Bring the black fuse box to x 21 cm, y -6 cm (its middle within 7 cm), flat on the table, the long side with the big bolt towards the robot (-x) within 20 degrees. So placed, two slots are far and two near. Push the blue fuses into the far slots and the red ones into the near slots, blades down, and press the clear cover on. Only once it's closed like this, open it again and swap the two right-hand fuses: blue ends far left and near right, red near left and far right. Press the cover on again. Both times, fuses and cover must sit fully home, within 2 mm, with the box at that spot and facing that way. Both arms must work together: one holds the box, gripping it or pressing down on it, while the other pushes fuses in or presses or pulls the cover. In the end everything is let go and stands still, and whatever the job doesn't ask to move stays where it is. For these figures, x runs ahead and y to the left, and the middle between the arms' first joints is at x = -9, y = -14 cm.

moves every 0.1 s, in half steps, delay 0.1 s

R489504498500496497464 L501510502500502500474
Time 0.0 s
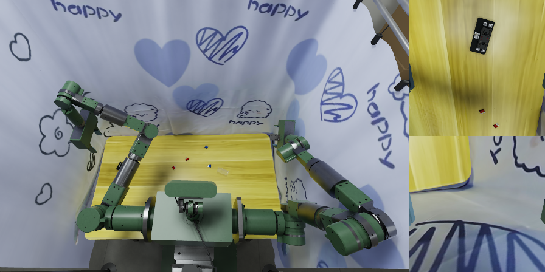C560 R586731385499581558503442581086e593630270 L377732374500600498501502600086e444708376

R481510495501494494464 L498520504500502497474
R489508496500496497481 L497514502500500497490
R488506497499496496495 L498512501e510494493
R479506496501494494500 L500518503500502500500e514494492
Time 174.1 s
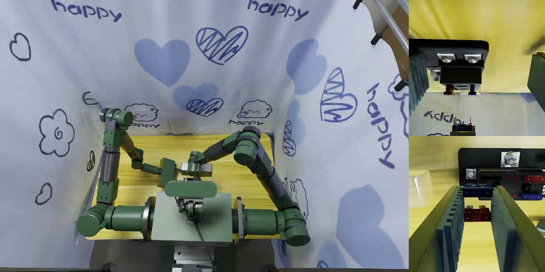C560 R492798355499600499400499506018e538657339 L475810359580560498502500600066e408686380

R497504500
R497502500
R497504500e510508520
R497506500e511510522
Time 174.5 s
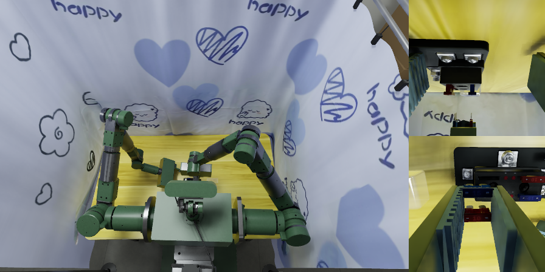C560 R491800355500600499400500506018e538658341 L475810359580560498502500600066e408686380

R497504500
R497504500
R497504500
R497504500e510510520
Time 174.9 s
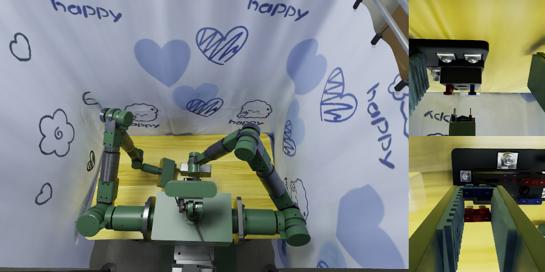C560 R491800355499600499400499505018e539660344 L475810359580560498502500600066e408686380

R497504500e514512525
R497504500
R497504500
hold
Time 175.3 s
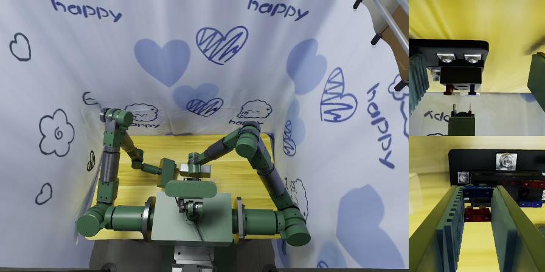C560 R490801355500600499400500505018e540662347 L475810359580560498502500600066e408686380

R497502500e509510518
R496504501e511512522
R497504500
R499504498
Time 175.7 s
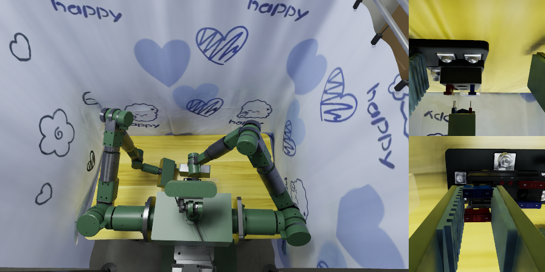C560 R490802355500600499400500505018e541663349 L475810359580560498502500600066e408686380

R500502500
Re507504510
Re506504508
hold
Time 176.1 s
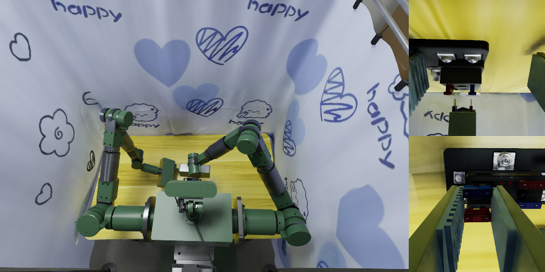C560 R490802355500600499400500505018e541664350 L475810359580560498502500600066e408686380

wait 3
R498502501
R498504501
R498504501
R497504502
R497504502e509512518
R498504501e511514522
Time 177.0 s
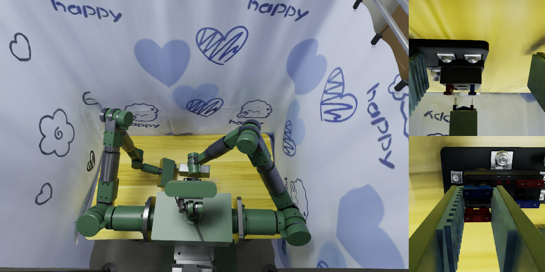C560 R489803356500600499400500506018e542665351 L475810359580560498502500600066e408686380

R497504500
R498504501
hold
hold
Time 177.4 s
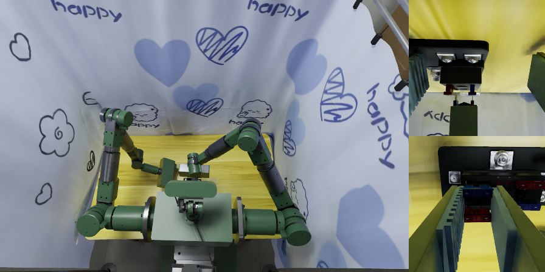C560 R489804356500600499400500505018e542667353 L475810359580560498502500600066e408686380

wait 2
R499502498
R500504500
R500504500
R500504500
R498504501e509512516
R500504500e512514519
R500504497
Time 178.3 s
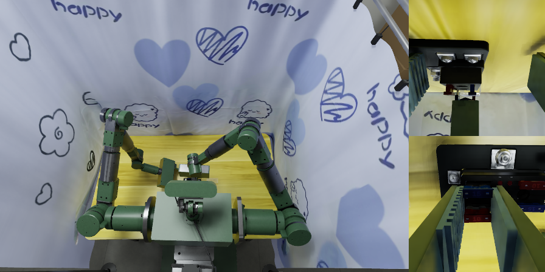C560 R489805356500600499400500505018e543668355 L475810359580560498502500600066e408686380

R499504498
R500504500
R500504500e508510514
R500504500e509512516
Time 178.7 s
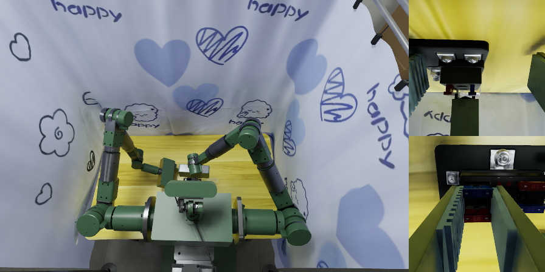C560 R489806356500600499400500505018e543669356 L475810359580560498502500600066e408686380

R499506498
hold
hold
hold
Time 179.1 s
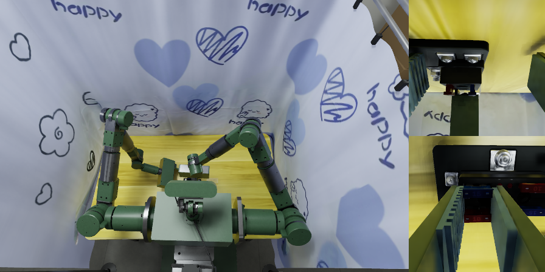C560 R489806356499600499400499505018e544671358 L475810359580560498502500600066e408686380

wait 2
R500502500
R500504500
hold
R500502500
R502504499
R502506499e509512516
R500506500e512516519
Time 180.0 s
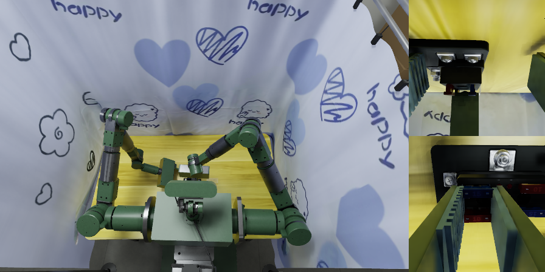C560 R489807356499600499400499505018e544671358 L475810359580560498502500600066e408686380

R500506500
hold
hold
hold
